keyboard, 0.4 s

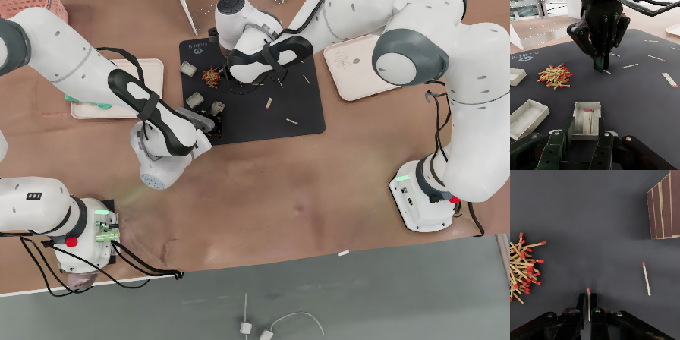R -66 1024 584, 0 100 0, 94 0 35, 11. L -148 1022 456, 37 50 78, 90 0 -43, 32. Camera 1040, -1 97 25, 100 1 0

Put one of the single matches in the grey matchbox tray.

R> r8 x11 L> x1
